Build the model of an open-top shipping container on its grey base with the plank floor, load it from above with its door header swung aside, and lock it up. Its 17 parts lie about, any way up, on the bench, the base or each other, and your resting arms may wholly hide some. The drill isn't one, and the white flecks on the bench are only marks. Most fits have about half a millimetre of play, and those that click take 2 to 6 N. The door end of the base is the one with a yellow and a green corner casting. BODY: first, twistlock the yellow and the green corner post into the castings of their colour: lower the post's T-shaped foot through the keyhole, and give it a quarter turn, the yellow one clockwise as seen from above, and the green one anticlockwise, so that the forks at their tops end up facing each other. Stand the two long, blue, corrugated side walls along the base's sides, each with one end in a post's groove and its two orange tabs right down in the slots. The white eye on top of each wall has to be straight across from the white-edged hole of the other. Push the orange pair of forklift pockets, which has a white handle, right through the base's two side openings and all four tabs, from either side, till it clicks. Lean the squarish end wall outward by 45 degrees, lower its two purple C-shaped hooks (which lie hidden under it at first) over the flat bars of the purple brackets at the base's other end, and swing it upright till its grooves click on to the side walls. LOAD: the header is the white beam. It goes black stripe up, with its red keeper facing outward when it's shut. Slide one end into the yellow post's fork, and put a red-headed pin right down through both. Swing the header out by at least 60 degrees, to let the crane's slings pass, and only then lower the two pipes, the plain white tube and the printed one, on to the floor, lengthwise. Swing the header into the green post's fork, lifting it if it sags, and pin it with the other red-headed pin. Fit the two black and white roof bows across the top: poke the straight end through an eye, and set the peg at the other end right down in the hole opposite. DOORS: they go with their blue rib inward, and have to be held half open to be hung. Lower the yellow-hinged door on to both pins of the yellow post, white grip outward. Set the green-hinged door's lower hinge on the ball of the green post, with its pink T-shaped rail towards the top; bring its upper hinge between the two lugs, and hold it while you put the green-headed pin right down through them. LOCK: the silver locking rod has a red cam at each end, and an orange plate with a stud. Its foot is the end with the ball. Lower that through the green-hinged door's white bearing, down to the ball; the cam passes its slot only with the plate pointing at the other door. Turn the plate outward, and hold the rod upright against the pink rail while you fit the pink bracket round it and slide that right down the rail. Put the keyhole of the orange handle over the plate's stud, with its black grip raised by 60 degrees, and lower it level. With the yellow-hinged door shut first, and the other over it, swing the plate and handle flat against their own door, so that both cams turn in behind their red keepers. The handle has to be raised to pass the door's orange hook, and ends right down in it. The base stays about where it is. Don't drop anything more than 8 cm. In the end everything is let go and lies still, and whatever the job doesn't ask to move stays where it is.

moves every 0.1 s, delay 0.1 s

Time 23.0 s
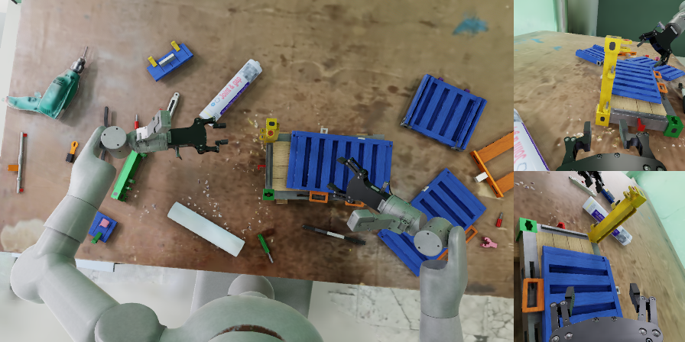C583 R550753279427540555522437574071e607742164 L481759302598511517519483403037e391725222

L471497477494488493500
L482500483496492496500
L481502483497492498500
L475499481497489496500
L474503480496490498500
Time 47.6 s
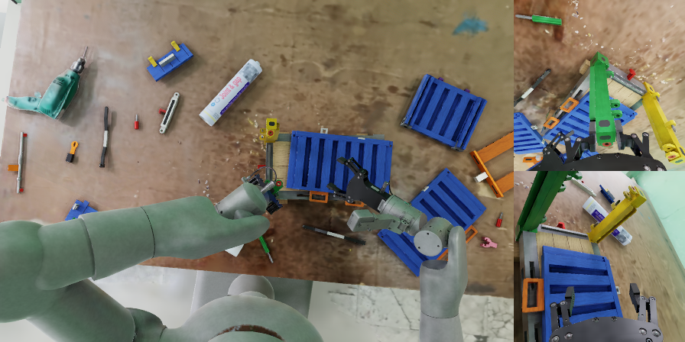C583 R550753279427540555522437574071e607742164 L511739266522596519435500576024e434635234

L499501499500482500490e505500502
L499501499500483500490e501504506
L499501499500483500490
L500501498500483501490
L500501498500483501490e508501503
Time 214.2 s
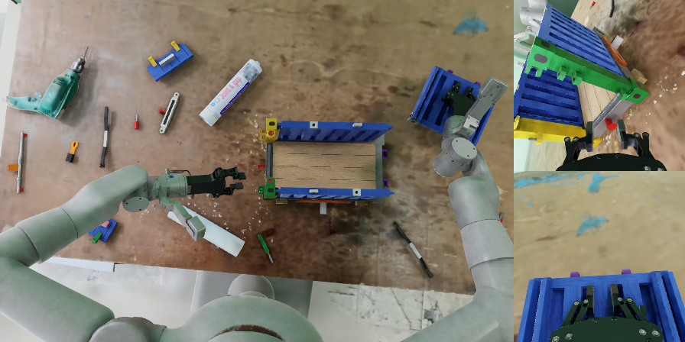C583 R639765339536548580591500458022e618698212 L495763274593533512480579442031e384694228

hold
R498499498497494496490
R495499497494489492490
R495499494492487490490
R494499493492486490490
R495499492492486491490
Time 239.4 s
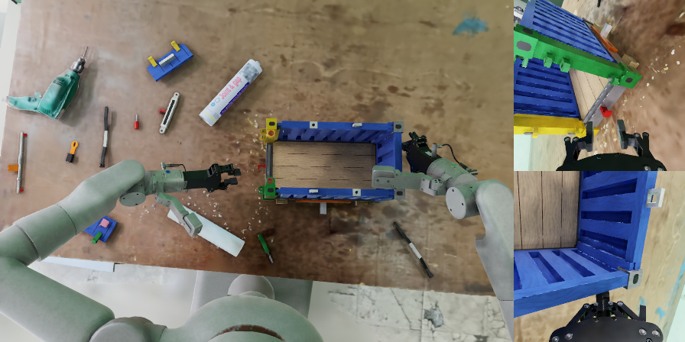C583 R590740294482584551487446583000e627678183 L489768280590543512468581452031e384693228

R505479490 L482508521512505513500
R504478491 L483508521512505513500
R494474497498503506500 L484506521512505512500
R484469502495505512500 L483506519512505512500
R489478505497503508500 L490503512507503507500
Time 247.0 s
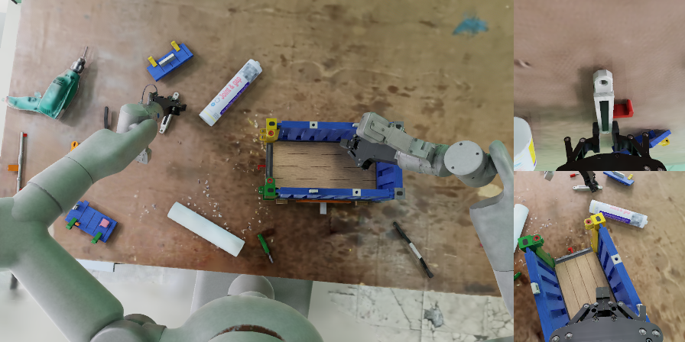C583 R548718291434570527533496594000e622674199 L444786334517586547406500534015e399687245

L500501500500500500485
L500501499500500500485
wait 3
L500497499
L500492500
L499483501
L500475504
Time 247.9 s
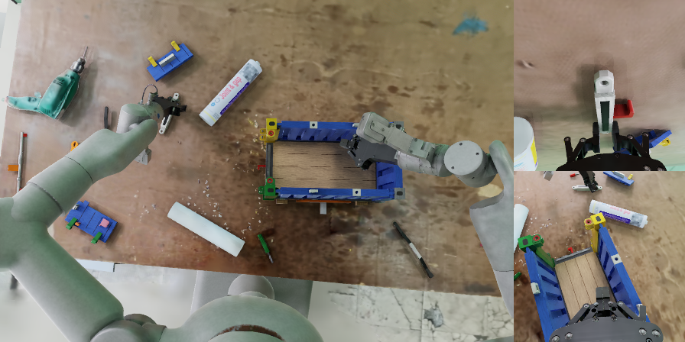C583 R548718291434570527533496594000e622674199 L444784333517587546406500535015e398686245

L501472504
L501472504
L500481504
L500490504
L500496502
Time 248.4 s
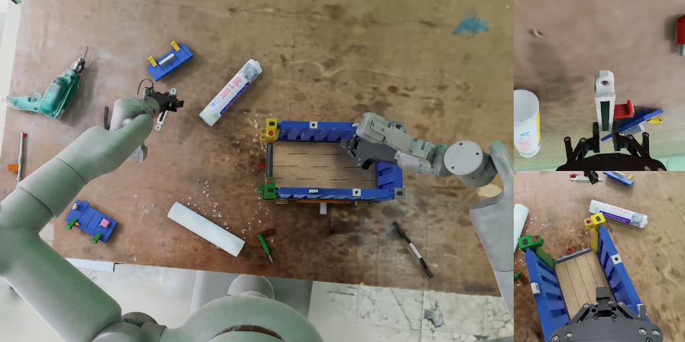C583 R548718291434570527533496594000e622674199 L444776334517587547406500535015e397683243

L500496502
L501497502
L501498501
hold
hold
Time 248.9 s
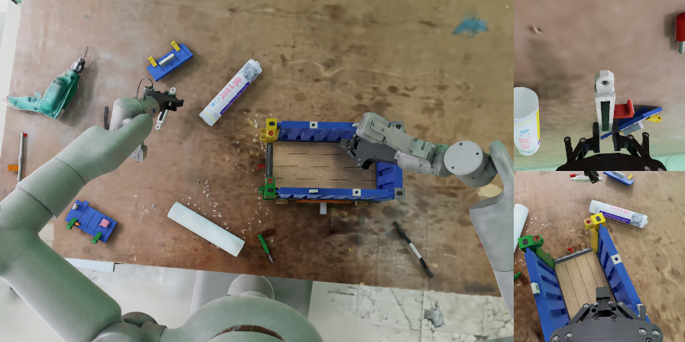C583 R548718291434570527533496594000e622674199 L444775334517586547406500534015e396682242

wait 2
L512486490500498499490
L525473480501495499490
L535464479502495498490
L536464481501496497490
L536463482501496497490
L536464482501497498490
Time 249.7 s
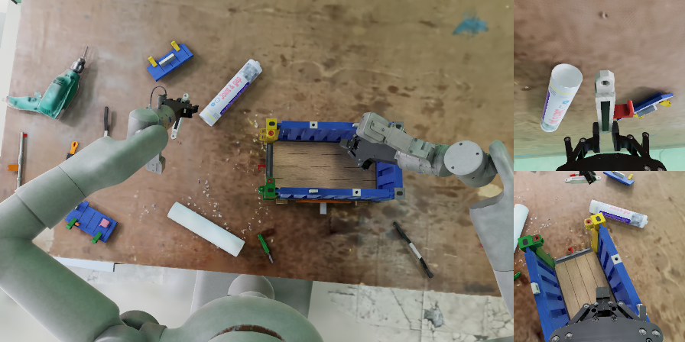C583 R548718291434570527533496594000e622674199 L459760324515586549403503524015e396678241

L538465481500497498490
L537466480500497498490
L538468478499497499490
L537470475499497500490
L534476477499498501490
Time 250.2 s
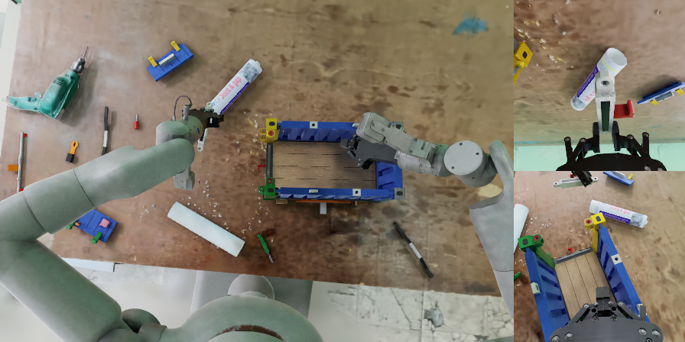C583 R548718291434570527533496594000e622674199 L477744313513587548402506517015e402670244

L529482479499498502490
L525485481499497502490
L527488480499497502490e527475506
L527492480499496503490e532472505
L523494482500497504490
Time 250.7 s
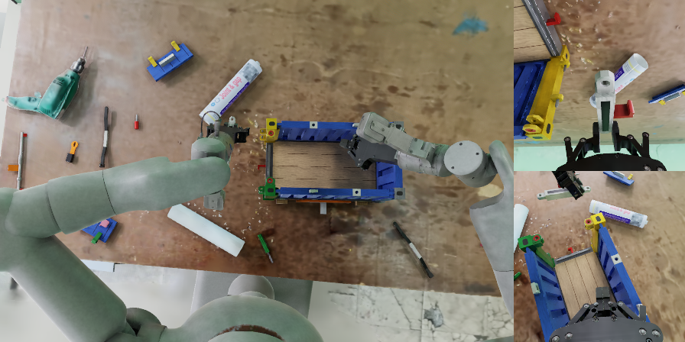C583 R548718291434570527533496594000e622674199 L491737302508588546401503511015e413661247

L515496489500498502490
L514500493501498501490e522482499
L514503496502497501490e526479498
L512503498503497502490
L510503498502497502490
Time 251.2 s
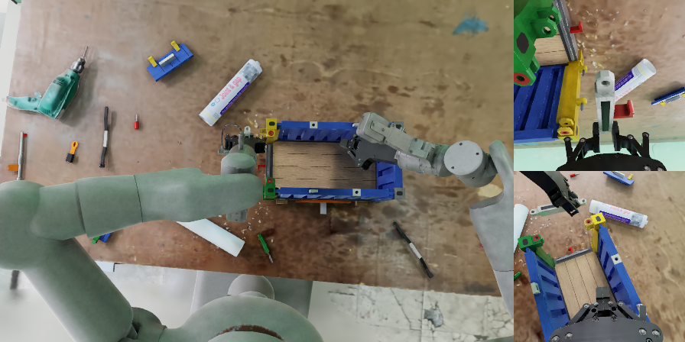C583 R548718291434570527533496594000e622674199 L499737298503588548400500506015e425652248

L508503497
L508503497501499501490e517487496
L507503498e518484494
L505500501502498501490
L505501500502498501490
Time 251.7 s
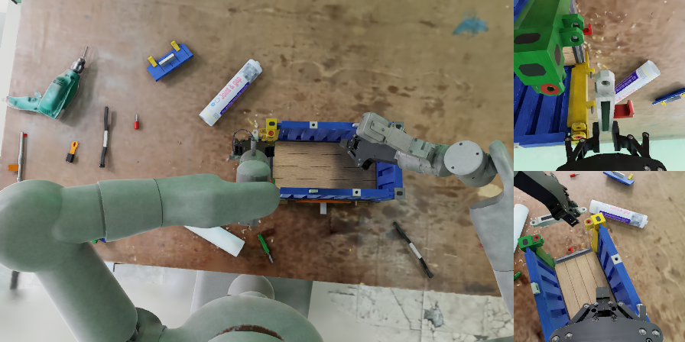C583 R548718291434570527533496594000e622674199 L503738296500587550400499503015e433648248

L504502499
L502501500e508493496
Le506494496
L499499502
hold
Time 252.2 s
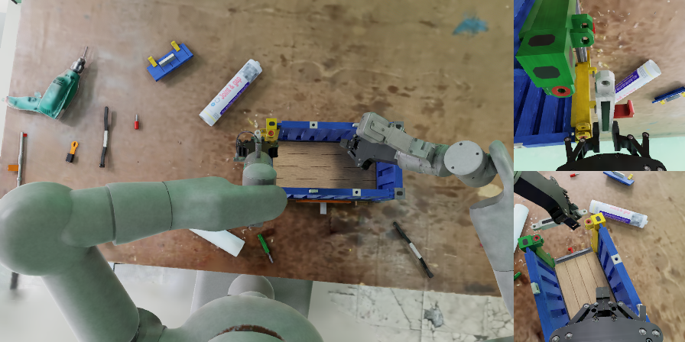C583 R548718291434570527533496594000e622674199 L504738296499586551400498502015e436646247

hold
L502501500500499500490
L505501500
L507502499
L507501499499499499490
L504501499e507494496
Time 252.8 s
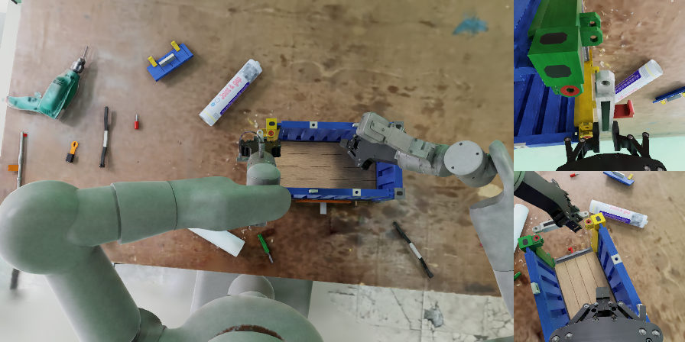C583 R548718291434570527533496594000e622674199 L506738296499586550400498501015e438646247

Le506493495
L501499501
L503499500
L504500500
L505500500
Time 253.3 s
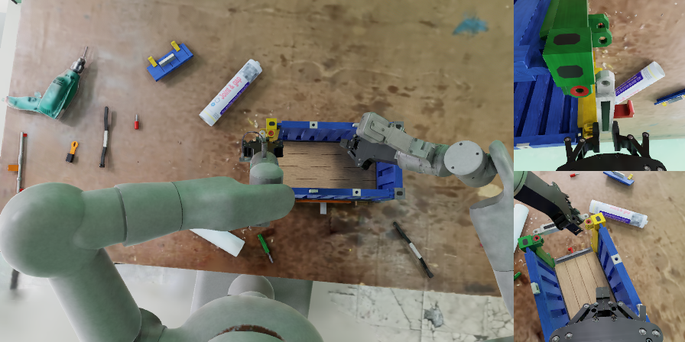C583 R548718291434570527533496594000e622674199 L507738296499587550400498501015e441644246

L505500499e508495497
L505500499e508495496
L504499500
L505500500
L506500500
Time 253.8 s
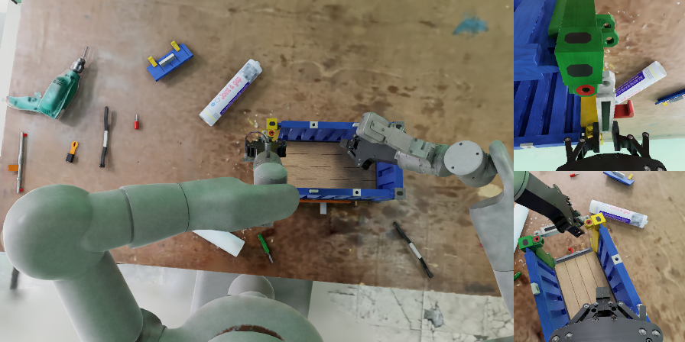C583 R548718291434570527533496594000e622674199 L509738296498587550400498500015e443643246

L507500499
L508501498
L500500500500500500490
hold
hold
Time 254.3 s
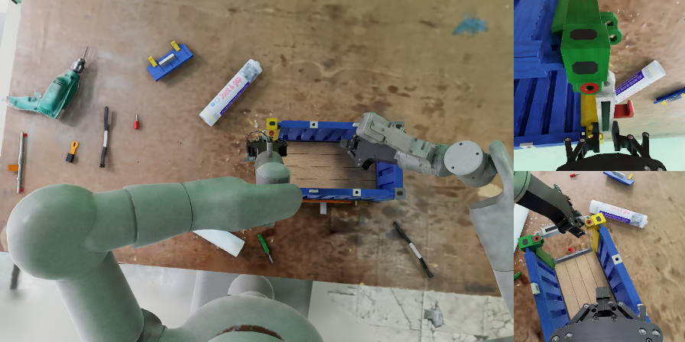C583 R548718291434570527533496594000e622674199 L509738296497586550400497499015e444643245

hold
hold
L498500500
L496500500
L496500499
L498499498500501499490
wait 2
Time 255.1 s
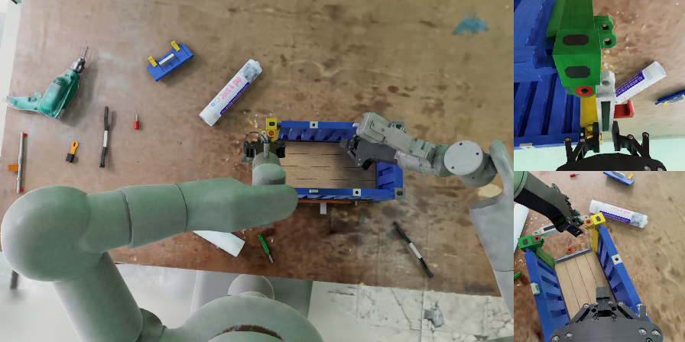C583 R548718291434570527533496594000e622674199 L508738296499587550400499501015e442643245

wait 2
L499499501
L498499500
L499499500
L502500500
L503500500
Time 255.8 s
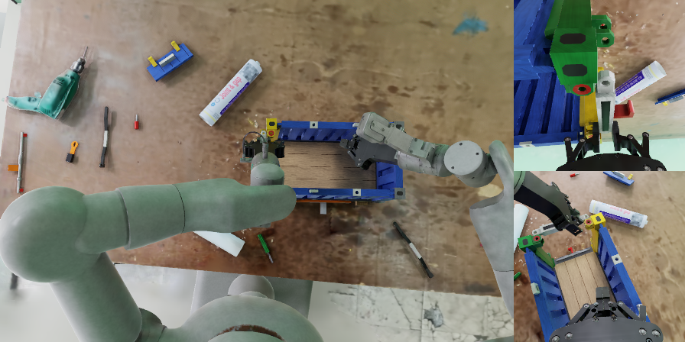C583 R548718291434570527533496594000e622674199 L508738296499586550400499501015e442643245

L504500499
L505501499
L506501499
L507500499
L507499499
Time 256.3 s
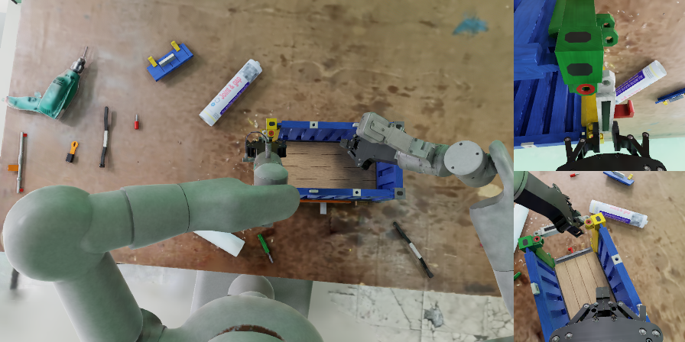C583 R548718291434570527533496594000e622674199 L509738296499587550400498501015e443643245

L507499500
L506499500
L506499500
L506499500
L505499500
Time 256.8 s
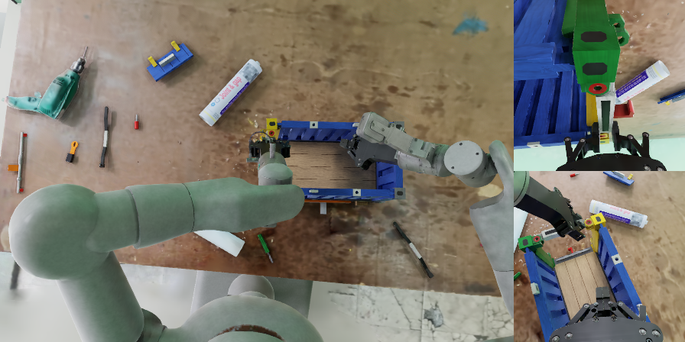C583 R548718291434570527533496594000e622674199 L511738296499587550400498501015e445643246

L504499500
L503499500
L502499499
L502499500
L502499500
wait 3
L501500500501500499490
L502501500500500498490
L502501500
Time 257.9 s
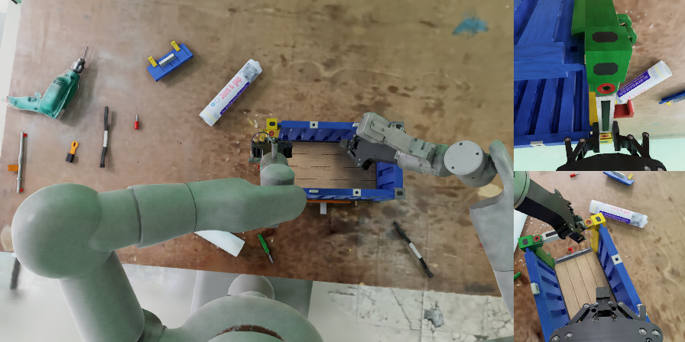C583 R548718291434570527533496594000e622674199 L512738296500587550400499501015e445643246

L502501500
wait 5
L500501499
L500501499500500499515
L500501499500500500515
L499501500500501500513
L497502500
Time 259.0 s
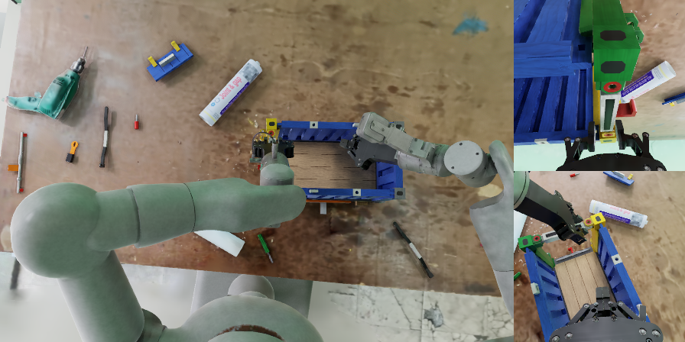C583 R548718291434570527533496594000e622674199 L513738296501586550400501501028e445644246

L497502500
L498501500
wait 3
L500497499
L500495497
L500489493
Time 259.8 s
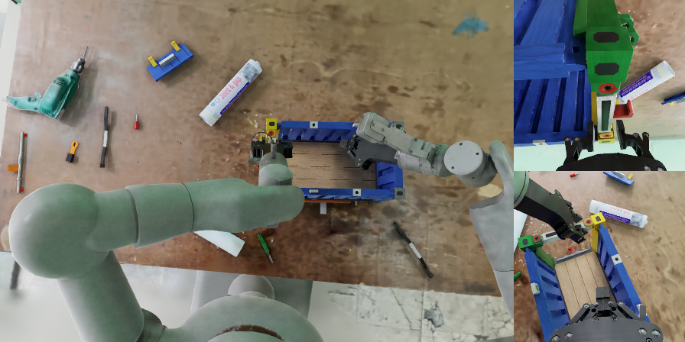C583 R548718291434570527533496594000e622674199 L512738295501586550400500501029e444643245

L501484490
L501478488
L501475486
L487486497499500501494e491488486
L474498508498500502494e486493490
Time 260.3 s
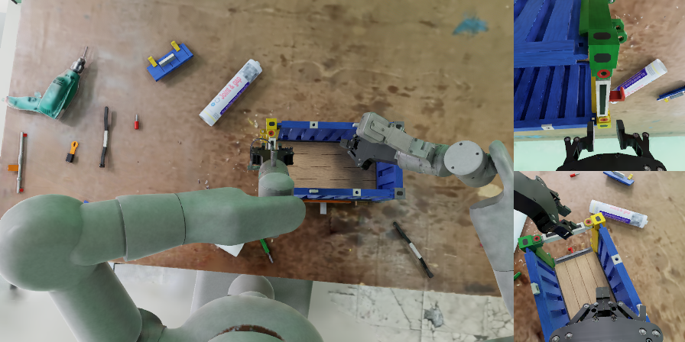C583 R548718291434570527533496594000e622674199 L511729290501587549400500502027e440640242

L466504514497498503500
L467507513497499502500
L467509513497500502500
L467511511496500501500
L468513511497500501500
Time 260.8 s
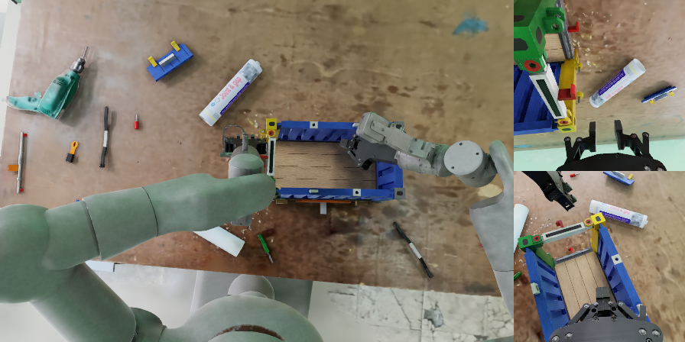C583 R548718291434570527533496594000e622674199 L494732297497589545400496502023e430641240

L468516511497500501500
L470517510496500500500e473519507
L470518510497500500500e470524508
L470520509497500499500
L472520508497500500500
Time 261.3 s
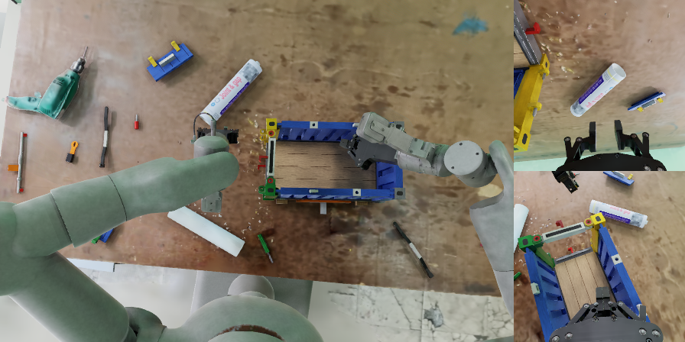C583 R548718291434570527533496594000e622674199 L479740303497591541400495503023e418648241

L471520508
L471521509498500499500e470530503
L471522508e468535503
L473523507
L473522507
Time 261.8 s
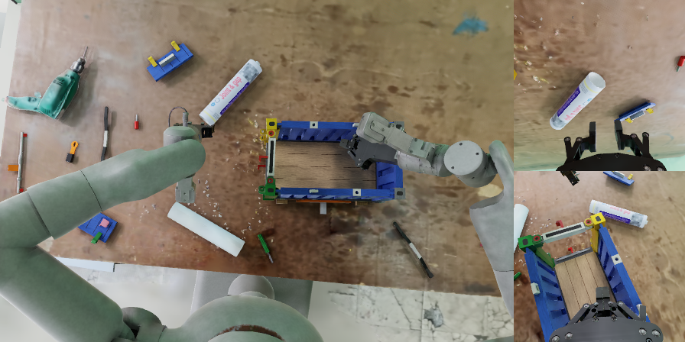C583 R548718291434570527533496594000e622674199 L464750308498592540400496504023e405660241

L471522507e478526496
L470521506498499500500e477530495
L471521505498499499500
L471520506
L469521504498498500500
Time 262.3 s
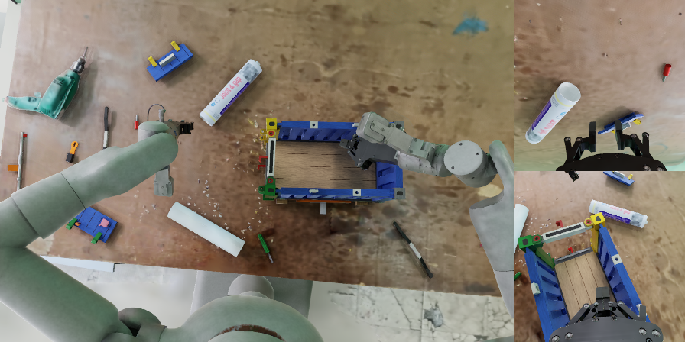C583 R548718291434570527533496594000e622674199 L450760311498592539400496504023e396670238

L468521503497498500500e484522491
L468519503e484524490
L468518501498498499500
L468517500497498499500
L469515500497498499500
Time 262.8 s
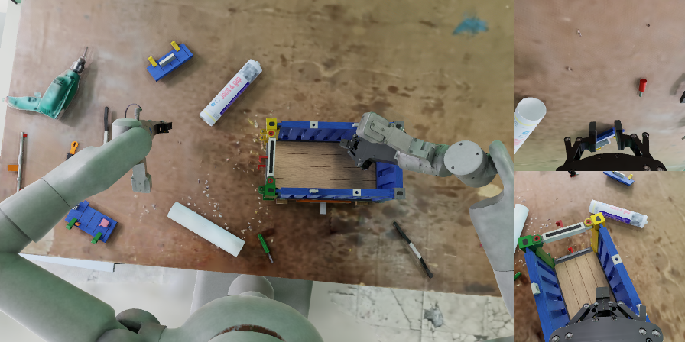C583 R548718291434570527533496594000e622674199 L434768312498594535400497502023e390678234

L480510500
L484507498497499499500
L484506497497499499500e494511494
L481506498497498499500e493512493
L486505498
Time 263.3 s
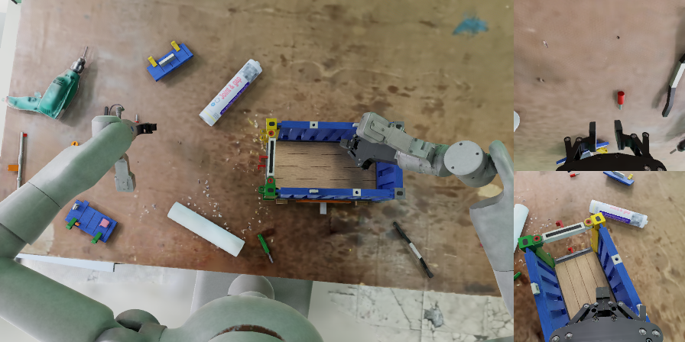C583 R548718291434570527533496594000e622674199 L425772311499595531400499500023e387681230

L490503500498499499500
L492502499
L493502500
L493502499499500499500
L492503499
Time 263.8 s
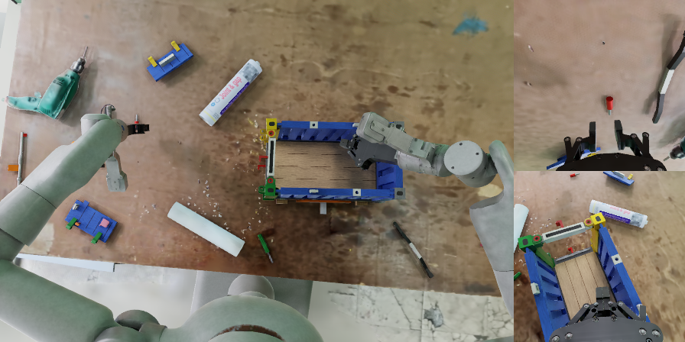C583 R548718291434570527533496594000e622674199 L421773311500596529400500500023e385683229

L492503499499499499500
L495502499
L498502499
hold
hold
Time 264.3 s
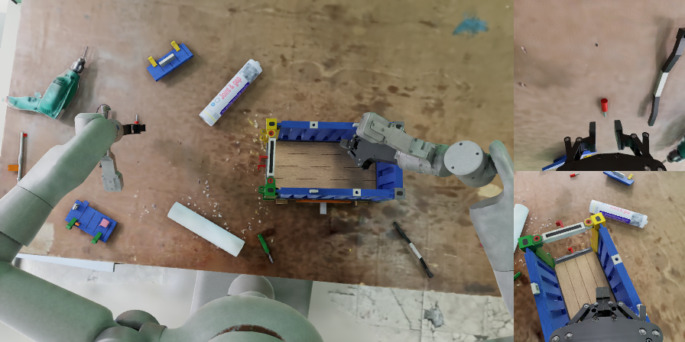C583 R548718291434570527533496594000e622674199 L419774311501596528400501499023e385683228

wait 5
L500502501
L500505502
L500507503
L500507503
L500507502499501501500
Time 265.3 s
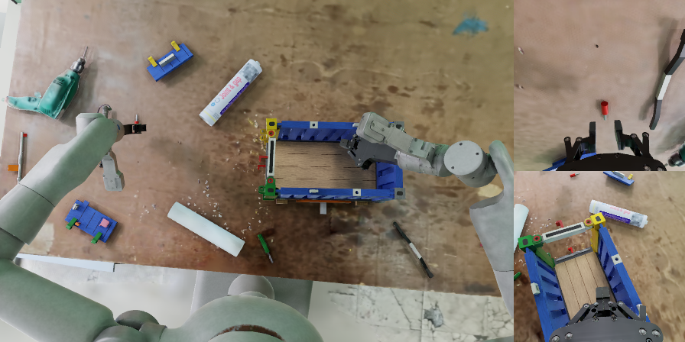C583 R548718291434570527533496594000e622674199 L419776312501596528400501499023e386683229

L501507502
L501507503
L500505502
L500505502
L500506502
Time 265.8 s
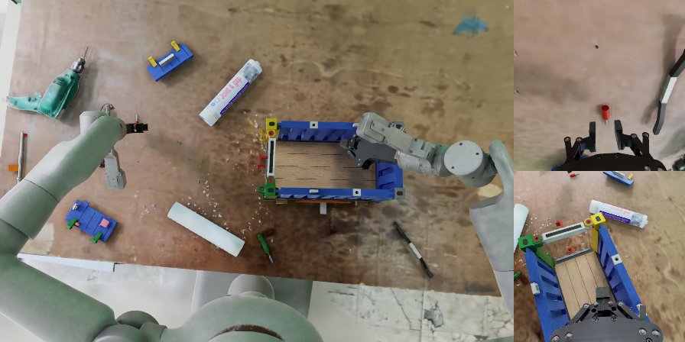C583 R548718291434570527533496594000e622674199 L419779313501596527400501500023e387684232

L500507502
L500507502
L500507502
L500507501
L500507501
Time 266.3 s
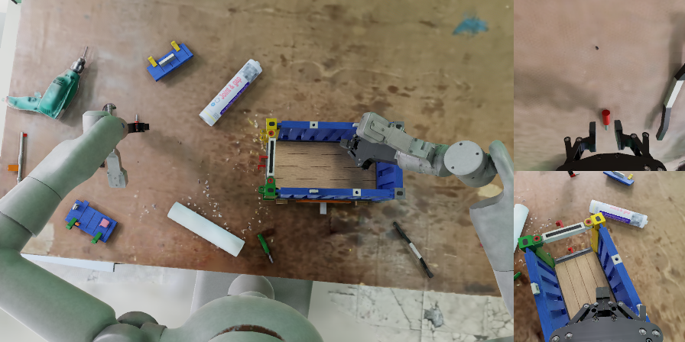C583 R548718291434570527533496594000e622674199 L419782314501596527400501500023e388685233

L500507502
L500507502
L500507502
L500507502
L500506502
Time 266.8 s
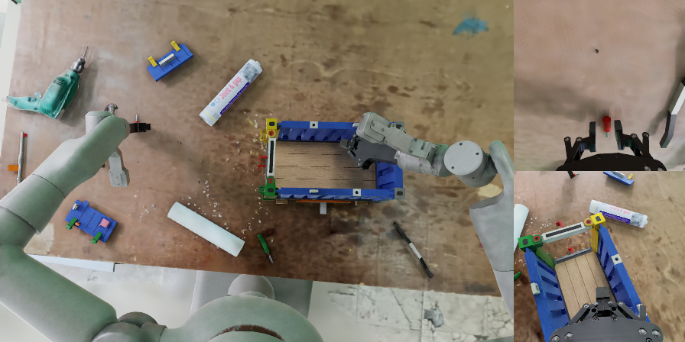C583 R548718291434570527533496594000e622674199 L419786315501596527400501500023e389685235

L500504501
L500503501
L501503501
L501503500
L500502500e499505500
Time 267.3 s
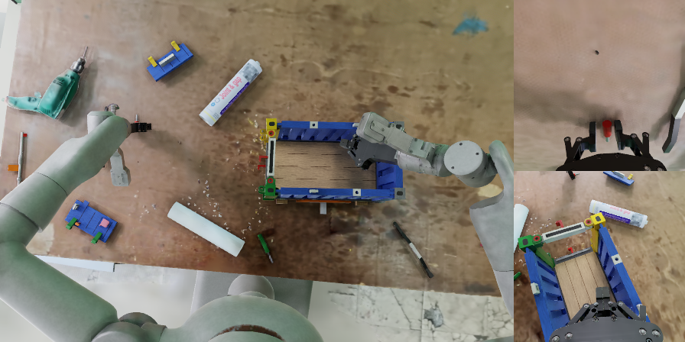C583 R548718291434570527533496594000e622674199 L419788315501596527400501500023e390686236

L500502500
L500502501
L500502501
L500500500
L500500500
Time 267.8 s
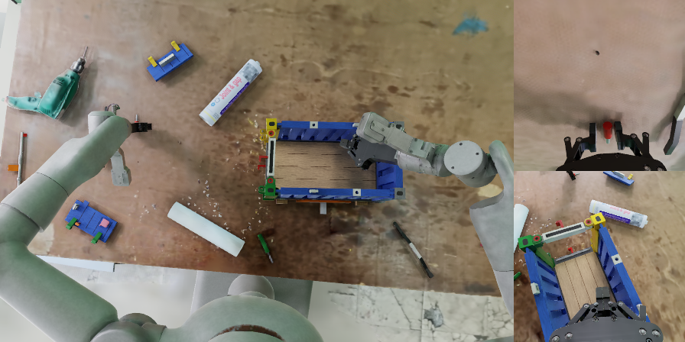C583 R548718291434570527533496594000e622674199 L419788316501596527400501500023e390687236

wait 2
L500500500500500500489
L500500500500500500489
L500500500500500500480
L500501501500500500486
L500501501500500500490
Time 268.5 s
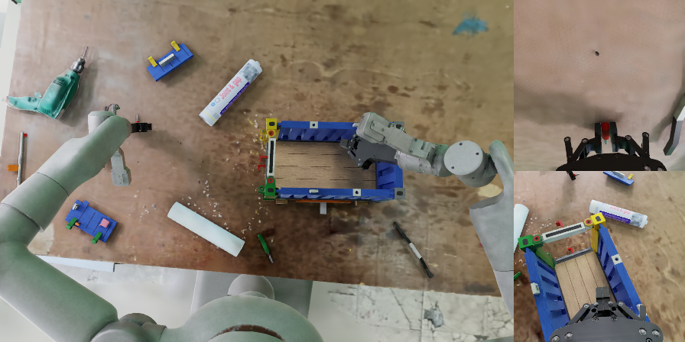C583 R548718291434570527533496594000e622674199 L419788316500596527400501500010e390687236

L500501500500500500490
L501500500500500500490
L501500500
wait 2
L500496500
L500492499
L500484500
L500477503
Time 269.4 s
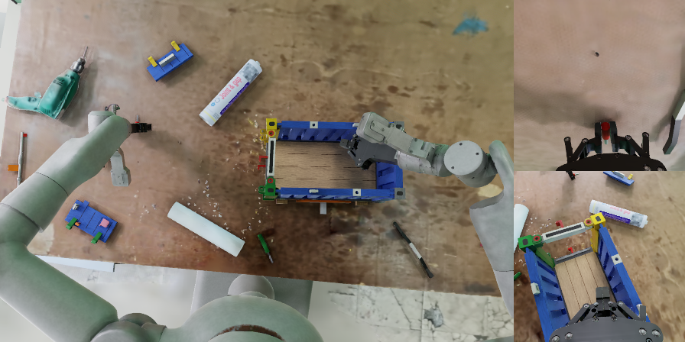C583 R548718291434570527533496594000e622674199 L419786315500597526400500500010e389686235

L500473504
L500473503
L500482503
L500492503
L500497501
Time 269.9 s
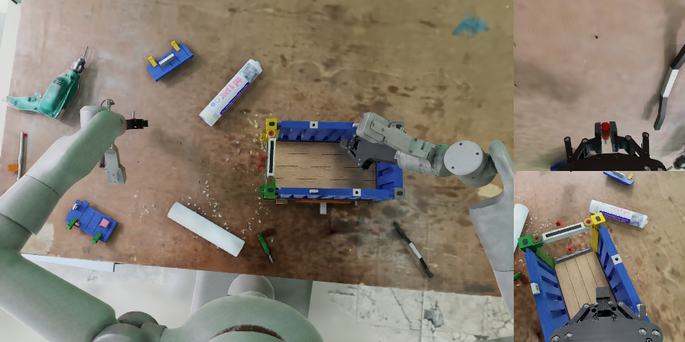C583 R548718291434570527533496594000e622674199 L419778315500596527400500500010e388684233

L500497501
L500497502
L499497502
L499498501
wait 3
L511504490497495496490
L522508480494489491490
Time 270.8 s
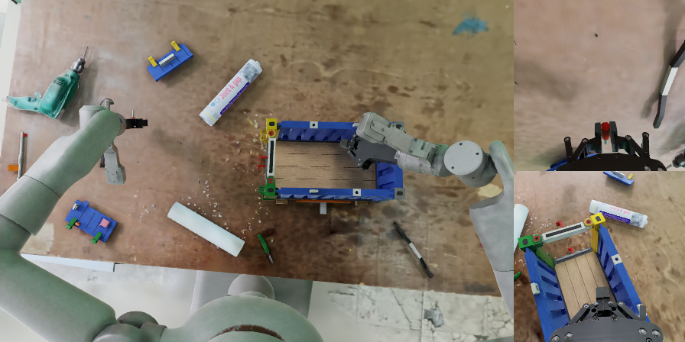C583 R548718291434570527533496594000e622674199 L420778314502597526400503496010e388684233

L516507485495493494490
L515504488496493494490
L522501486494489491490
L526497485494487489490
L525495489494487490490
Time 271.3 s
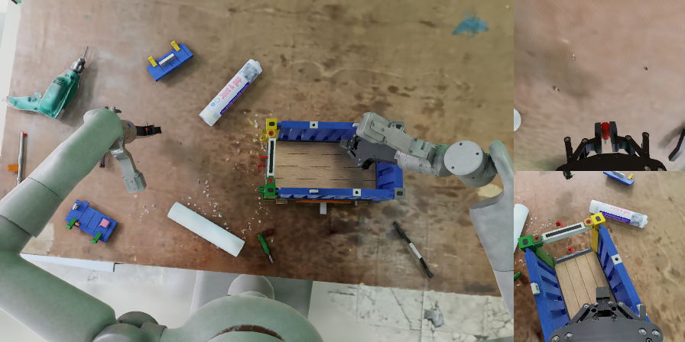C583 R548718291434570527533496594000e622674199 L432779307514597518405518476010e388684232

L526491491494487490490
L527488494494488489490
L527485495494488489490
L526484496494488489490
L528481497494488489490
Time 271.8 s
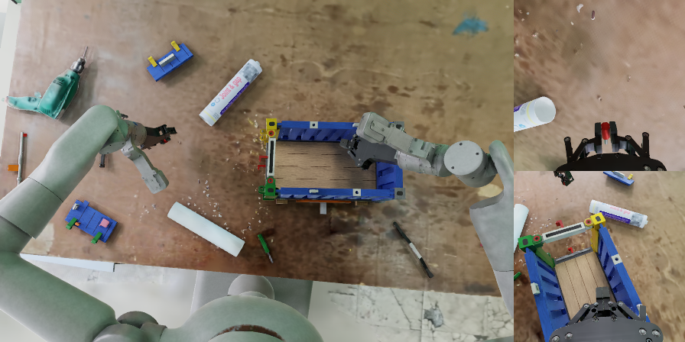C583 R548718291434570527533496594000e622674199 L445772303530595511418532452010e388684232

L528481497493488489490
L529479497493489489490
L530478498492489489490
L531476498492490488490
L530475499492490488490
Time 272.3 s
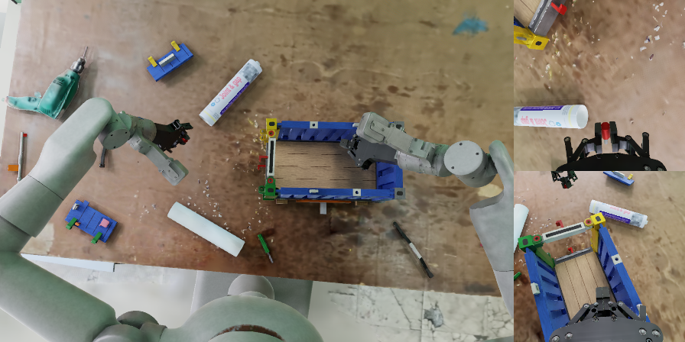C583 R548718291434570527533496594000e622674199 L461761301548587506438539432010e388683233

L529475498491491488490
L531474498491491488490
L531473499491492488490
L532473497490493488490
L531474497489493488490
